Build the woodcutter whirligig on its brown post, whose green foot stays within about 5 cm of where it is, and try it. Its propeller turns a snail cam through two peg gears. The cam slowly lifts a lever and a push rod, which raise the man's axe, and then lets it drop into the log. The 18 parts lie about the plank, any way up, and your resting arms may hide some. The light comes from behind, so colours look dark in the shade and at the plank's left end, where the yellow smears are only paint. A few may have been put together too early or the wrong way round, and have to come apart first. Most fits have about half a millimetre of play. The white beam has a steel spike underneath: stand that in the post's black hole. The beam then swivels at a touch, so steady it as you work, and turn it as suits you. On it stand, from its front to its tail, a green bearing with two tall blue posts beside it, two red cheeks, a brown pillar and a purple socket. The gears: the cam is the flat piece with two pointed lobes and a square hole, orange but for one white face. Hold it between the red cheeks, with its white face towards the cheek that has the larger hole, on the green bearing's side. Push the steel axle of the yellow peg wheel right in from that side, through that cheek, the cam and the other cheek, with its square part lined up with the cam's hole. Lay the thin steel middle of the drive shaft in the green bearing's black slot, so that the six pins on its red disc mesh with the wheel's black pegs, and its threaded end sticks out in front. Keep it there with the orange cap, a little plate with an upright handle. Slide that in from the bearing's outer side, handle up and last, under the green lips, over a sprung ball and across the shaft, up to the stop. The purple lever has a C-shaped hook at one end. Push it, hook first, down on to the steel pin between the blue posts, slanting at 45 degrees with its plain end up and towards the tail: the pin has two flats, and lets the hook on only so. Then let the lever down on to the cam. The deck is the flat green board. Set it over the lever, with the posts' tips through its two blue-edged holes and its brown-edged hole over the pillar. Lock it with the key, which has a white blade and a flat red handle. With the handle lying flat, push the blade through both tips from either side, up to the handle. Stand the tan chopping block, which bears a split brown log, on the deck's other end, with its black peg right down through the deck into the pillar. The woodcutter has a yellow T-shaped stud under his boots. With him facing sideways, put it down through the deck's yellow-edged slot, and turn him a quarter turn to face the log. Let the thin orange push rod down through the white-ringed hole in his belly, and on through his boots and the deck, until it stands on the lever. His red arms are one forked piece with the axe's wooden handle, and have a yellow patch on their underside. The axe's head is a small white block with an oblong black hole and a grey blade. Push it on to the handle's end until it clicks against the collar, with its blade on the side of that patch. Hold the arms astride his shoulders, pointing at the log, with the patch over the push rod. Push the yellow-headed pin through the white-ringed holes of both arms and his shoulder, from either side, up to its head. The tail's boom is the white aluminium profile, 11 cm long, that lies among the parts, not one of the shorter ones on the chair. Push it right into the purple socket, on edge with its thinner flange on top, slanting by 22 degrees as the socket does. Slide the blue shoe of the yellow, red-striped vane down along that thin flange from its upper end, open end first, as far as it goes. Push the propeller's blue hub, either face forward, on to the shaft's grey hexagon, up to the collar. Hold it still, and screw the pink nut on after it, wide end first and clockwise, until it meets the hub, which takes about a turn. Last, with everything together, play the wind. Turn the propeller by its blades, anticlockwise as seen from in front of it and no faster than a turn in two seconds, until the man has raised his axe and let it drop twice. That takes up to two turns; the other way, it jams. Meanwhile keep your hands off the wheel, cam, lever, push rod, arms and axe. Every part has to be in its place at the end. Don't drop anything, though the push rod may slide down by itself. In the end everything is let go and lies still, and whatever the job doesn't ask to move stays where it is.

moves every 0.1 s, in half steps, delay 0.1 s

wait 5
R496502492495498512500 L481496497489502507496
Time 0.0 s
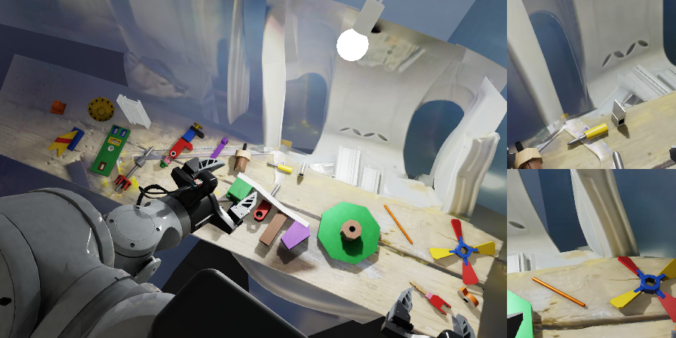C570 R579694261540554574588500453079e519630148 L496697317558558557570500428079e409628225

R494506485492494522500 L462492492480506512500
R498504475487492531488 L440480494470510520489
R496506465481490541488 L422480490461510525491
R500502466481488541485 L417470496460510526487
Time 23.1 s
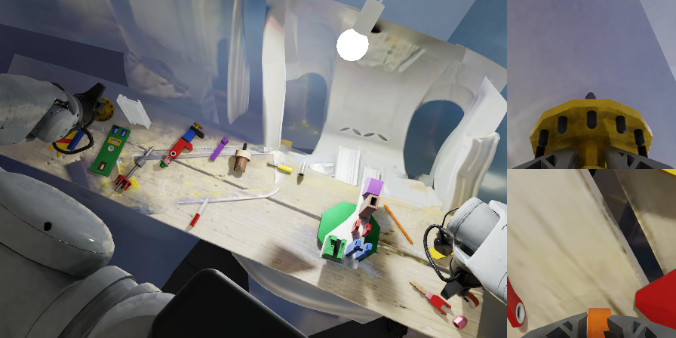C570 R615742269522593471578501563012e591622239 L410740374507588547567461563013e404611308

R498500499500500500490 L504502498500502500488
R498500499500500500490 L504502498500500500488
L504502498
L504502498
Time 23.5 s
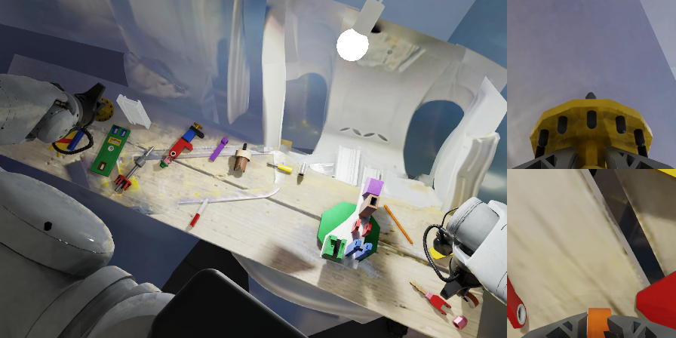C570 R615742269522593471578501563012e591622239 L410740374507588547567461563013e404611308

L505502497
L505502497
L504502498
L504502498
L504502498
L504502498
L504502498
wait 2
R500492500 L501484498
R500482500 L501468498
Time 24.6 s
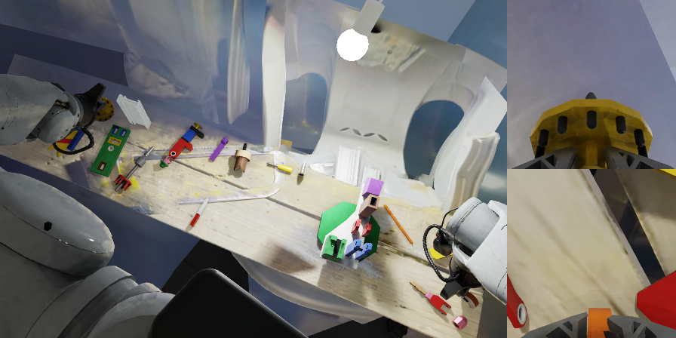C570 R615742268522593470578501563012e592621239 L411740374507588547567461563013e403610308

R500468503 L494444485502510501490
R500458503 L496428468500520503490
R494452508513500497490 L495438425499538504490
R488452508523502498490 L498454397499554504490
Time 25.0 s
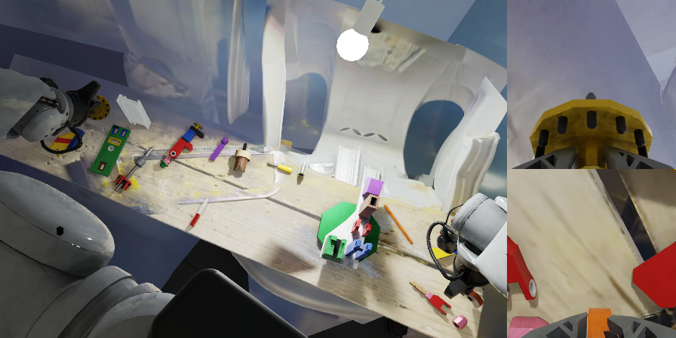C570 R615735269523593472578499563012e596617236 L411729369512588546574461555013e400599307

R475460511531506500490 L514470384498560506490
R473466517537508500490 L535472396500562506490
R467472511537508500490 L572480420504562501490
R467476509536506501490e517494423 L593488439507560501490
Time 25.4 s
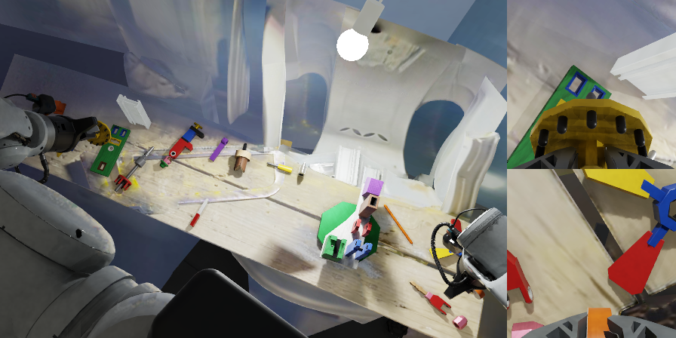C570 R612727273526596494580483558012e603612220 L418722349528588538592464517013e398587305

R461476509536508501490e510496432 L610490456510558498490
R463474513534510500490 L612490463514554496490
R452474517531516503490 L615490466518552494490
R444472523529520506490 L619492461516554493490
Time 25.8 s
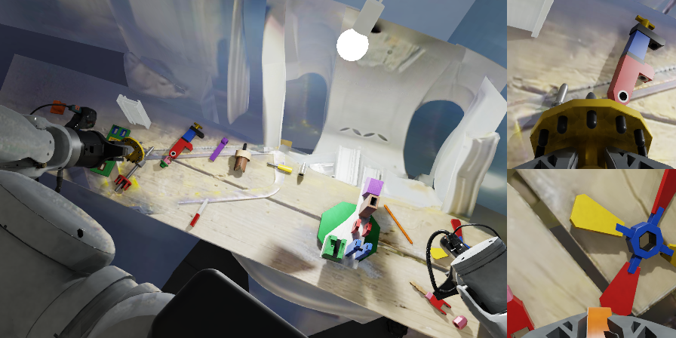C570 R605721276527595517583468545012e605612207 L439721339543585530589463474013e398588306

R438474527518522510490 L617492463519554493490
R439478530511524512490 L615492466521552491490
R438480537507526514490 L616490464522552490490
R435482537500526516490e491520539 L618490466522552490490
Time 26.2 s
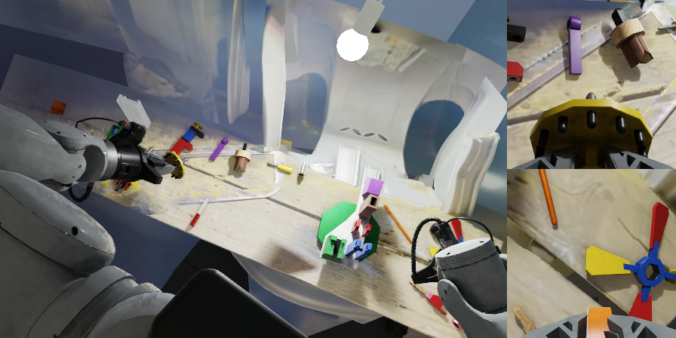C570 R595715282526594523591469526012e603617204 L462720330558579521570466437013e399594306

R435482540497526516490e491514555 L618490466522550490490
R444478545496526515490 L616490467523550488490
R446480543494528516490 L616490467526548488490
R443482543494528516490 L616490467528546485490e512568489
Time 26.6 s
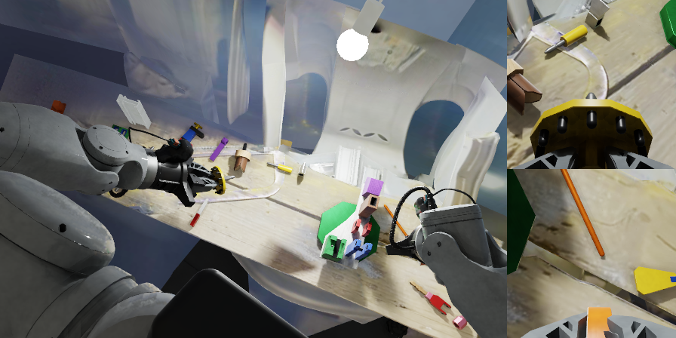C570 R582712289518597515598480507012e601621213 L486719321569572509538475411013e401604307

R441484542493528518490e487494568 L616490467528546482490e514574483
R441482542493528518490e491482570 L609494466528542482490
R454476542493528512490 L609498469532542480490
R448480543494528513490 L614498470534544479490
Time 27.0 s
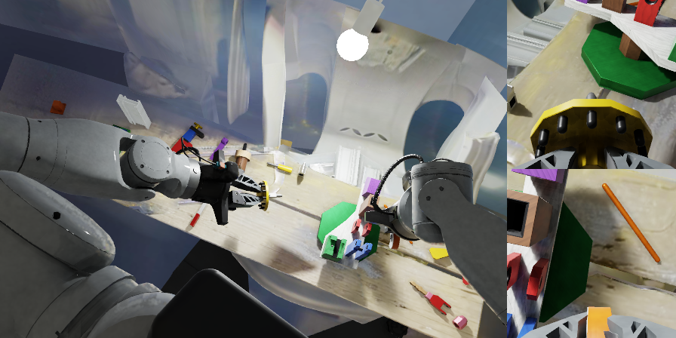C570 R570708296508599506599493487012e598622225 L510717313578562498503493400013e405618305

R451488540494526513490 L611512473534542479490
R456496536495522512490e482488550 L610522478535540477490
R474512522496514507490e489488535 L594530482527530483490
R494526510 L577530489520520488490
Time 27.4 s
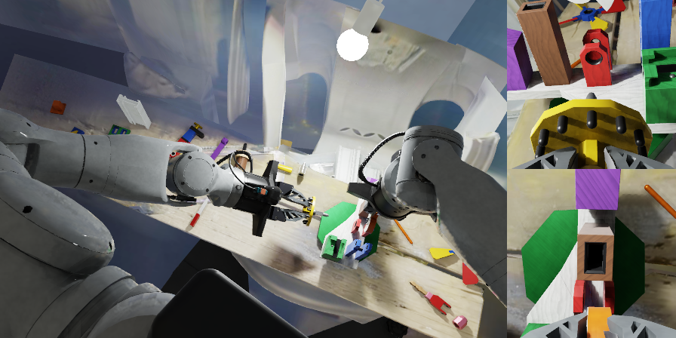C570 R560706303499600502595502470012e595621234 L533720306585551487474518405013e417634304

R502526501 L548518496511510493490e539538488
R497522497 L528508498e519522490
R497512497 L507504504
R498508496
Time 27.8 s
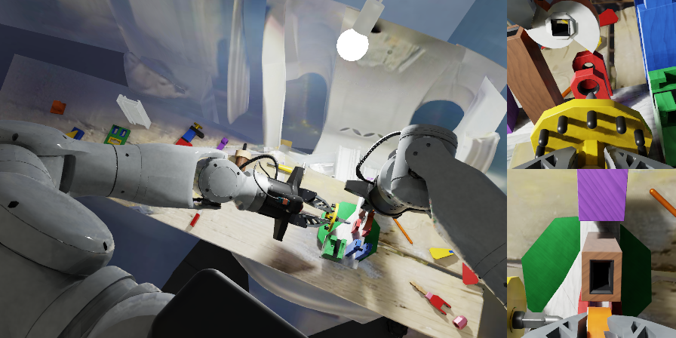C570 R560710304499600501595501469012e593621236 L543722304587548484469526408013e425641303

R500504497 L496502505
R498504499 L496502505
R497504497 L496502505
R498504496 L496502505
R498504496 L496502505
R497504497 L497502503
R498504499 L497502503
R500504497
R500504497
R497504497
R497504497
R500504497
R500504497
R497504497
R497504497
R500504497
R500504497
R497504497
R497504497
R500504497
R500504497
R497504497
R497504497
R500504494
R499506492496500499490
R499508492
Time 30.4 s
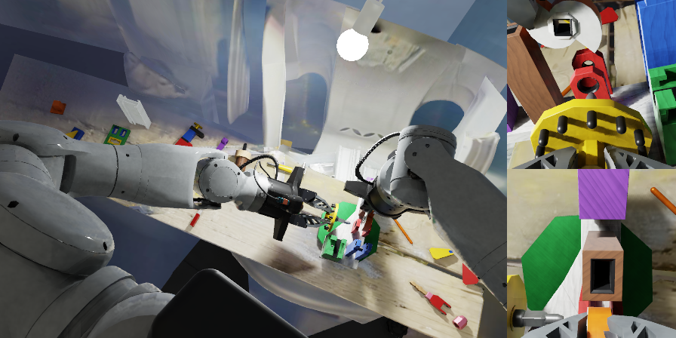C570 R560710303499600501595501469012e593622236 L542723304586548484469526408013e425641303

R498508496
R498512499
R497516497e499494507
R497518495e499492507
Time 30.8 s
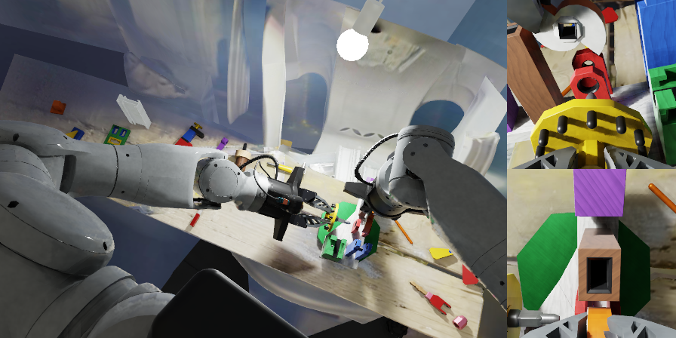C570 R560712303499600500595501469012e593622237 L542723304586548484469526408013e425641303

R503514500
R502512501
R500512500
R500516497
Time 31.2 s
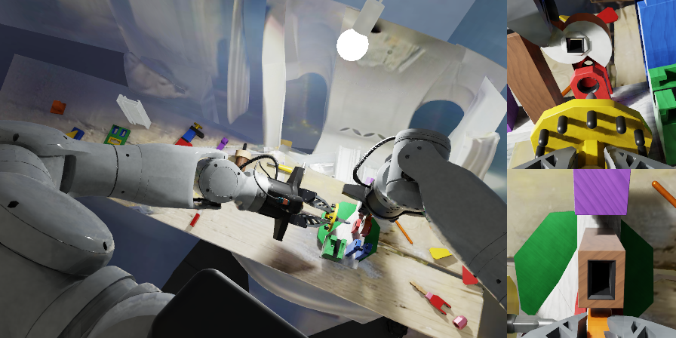C570 R560714303499600500595500469012e592621238 L542723304586548484469526408013e425641303

R498516496
R497516497
R497516497
R498514496
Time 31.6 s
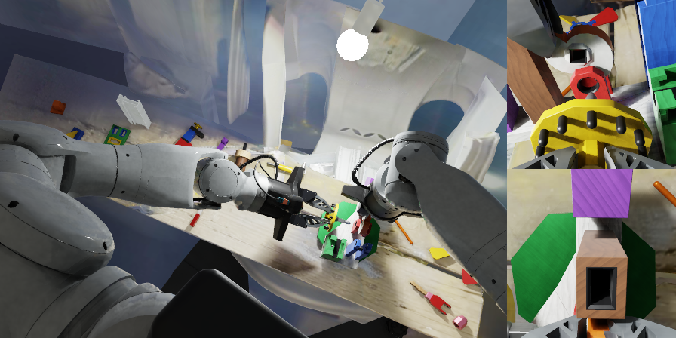C570 R560716303500600500595500469012e592622238 L542723304586548484469526408013e425641303

R498516496
R497516497e499496507
R497516497e499494507
R500512500
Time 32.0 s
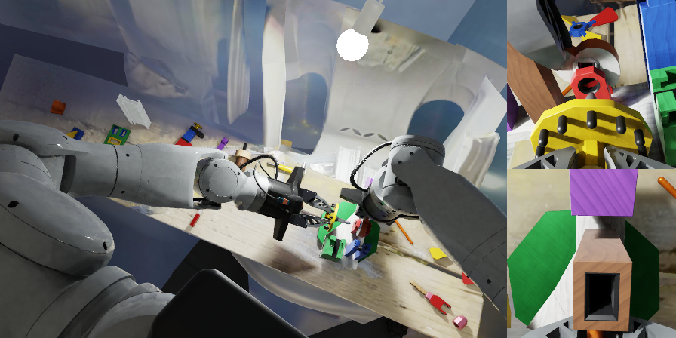C570 R560719302499600499595501469012e591623239 L542723304586548484469526408013e425641303

R500514500
R498514499
R498510496
R498506499
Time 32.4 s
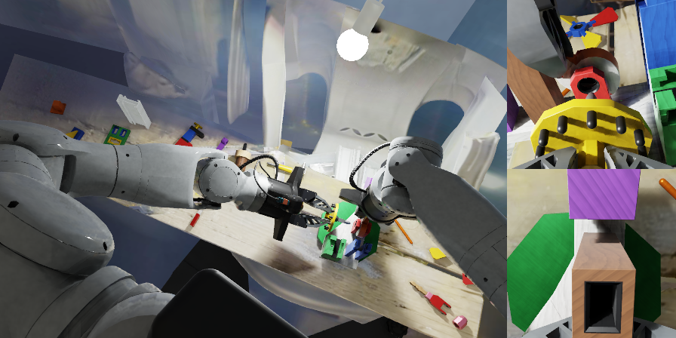C570 R560720303499600500595500469012e591622239 L542723304586548484469526408013e425641303

hold
R498504499
R498502496
R500502497
R498502499
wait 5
L503502503
L506502505500502500490
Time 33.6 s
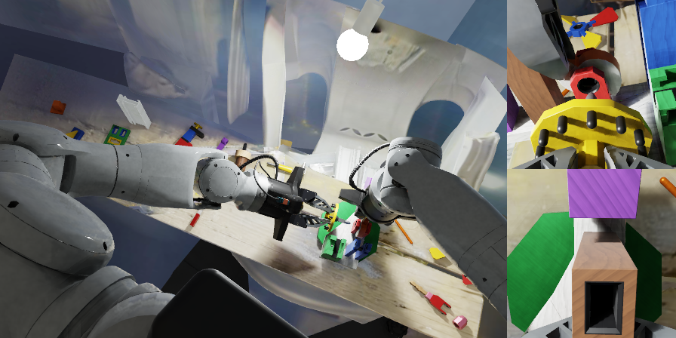C570 R560721303499600499595500469012e591623239 L542723305586548484469526409013e425641303

L507502501
L508500499
L509500495
L511500493
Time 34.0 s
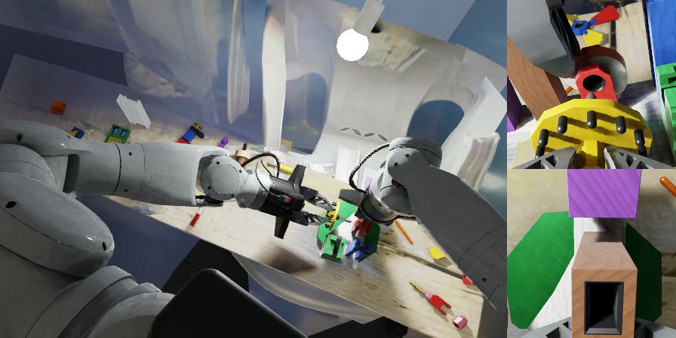C570 R560721303499600499595500469012e591623239 L543723305586548484468526409013e426642303

L512500492
L512500492
L514500493
L515500492
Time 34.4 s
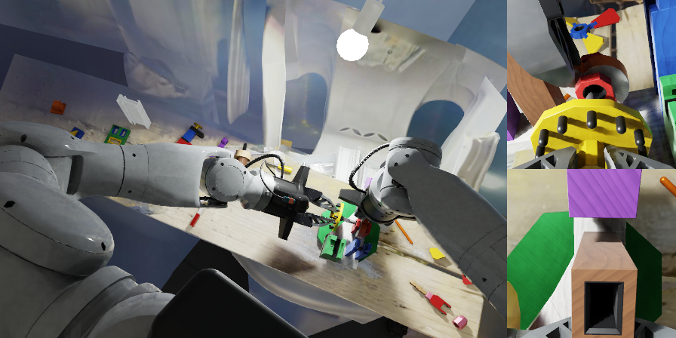C570 R560721303499600499595500469012e591623239 L545723305586548484468526409013e427642303

L514502493
L512502492
L514502493
L514500493
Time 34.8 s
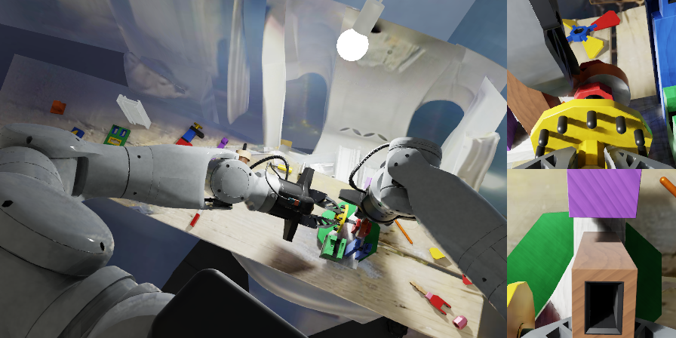C570 R560721303500600499595500469012e591623239 L547723304586548484468526409013e429643303

L514498493
L515498494
L514500496
L508500496
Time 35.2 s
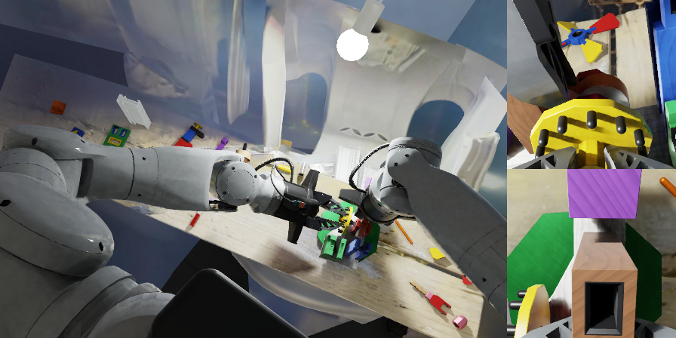C570 R560721303500600499595500469012e591623239 L550723303586548483468526409013e430644302

hold
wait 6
R500500500500500500514
R500500500500500500508
R500500500500500500505
